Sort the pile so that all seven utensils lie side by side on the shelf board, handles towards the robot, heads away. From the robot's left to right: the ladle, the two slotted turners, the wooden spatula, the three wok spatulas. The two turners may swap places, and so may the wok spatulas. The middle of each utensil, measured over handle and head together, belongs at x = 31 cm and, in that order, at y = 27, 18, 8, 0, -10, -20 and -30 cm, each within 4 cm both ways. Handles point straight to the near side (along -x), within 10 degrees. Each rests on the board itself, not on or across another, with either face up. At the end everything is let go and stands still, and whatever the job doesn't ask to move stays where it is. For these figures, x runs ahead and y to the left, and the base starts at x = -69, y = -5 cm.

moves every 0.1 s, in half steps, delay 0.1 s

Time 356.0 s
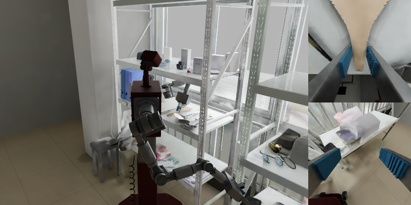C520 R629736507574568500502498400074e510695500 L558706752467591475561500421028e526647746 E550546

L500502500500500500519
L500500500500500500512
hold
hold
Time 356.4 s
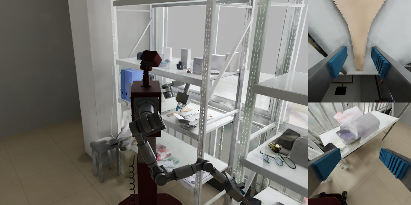C520 R629736507574568500502498400074e510695500 L558706752468591475561500421047e526646746 E550546

hold
L505474493494514492500
L512448486489530486500
L517454479479548476500
L523470474471560469500
L527488476470562462500
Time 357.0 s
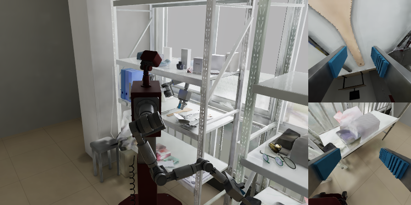C520 R629736507574568500502498400074e510695500 L562698749473592473535483408047e526645747 E550546

L528500478472562458500
L534504481480558455500
L540504484483556450500
L543504487491556446493
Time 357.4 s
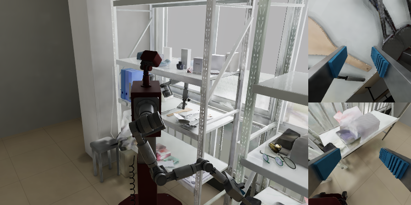C520 R629736507574568500501498400074e510695500 L569697744489593465481464409047e521646750 E550546

L544502488498554446493
L544498485509554447494
L546496484516554446500
L544496481524554453495
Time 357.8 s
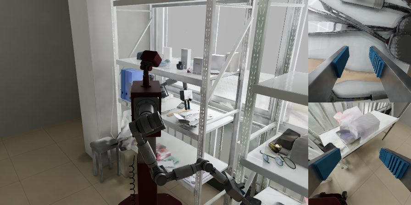C520 R629736507574568500501498400074e510695500 L579697741513593466433483428039e513650753 E550546

L540494476532554457500
L537492469540556466495
L531494465546556474500
L529492459549558482495
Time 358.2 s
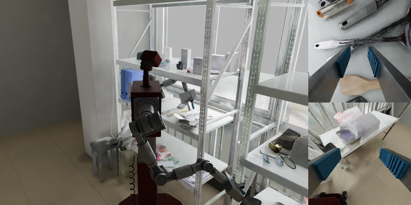C520 R629736507574568500502498400074e510695500 L587695736529594482410521462033e509652753 E550546

L527492456551556488500
L525490450549558495500
L521490448548558500500
L521490446546558504500
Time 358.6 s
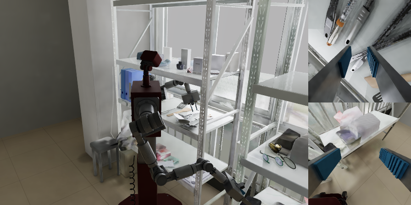C520 R630736507574568500502498400074e510695500 L592694726533594503406532514030e518652749 E550546

L519492442545560508500
L519492440541562511500
L519492440539562515500
L517494454531550511500
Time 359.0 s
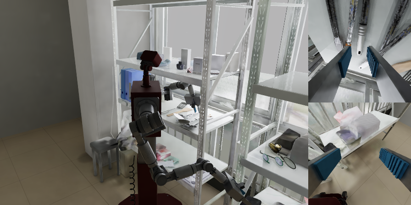C520 R630736507574568500502498400074e510695500 L596692714532593519423514562030e531649741 E550546

L516494465523540507500
L508498484512520503500
L503500495
hold
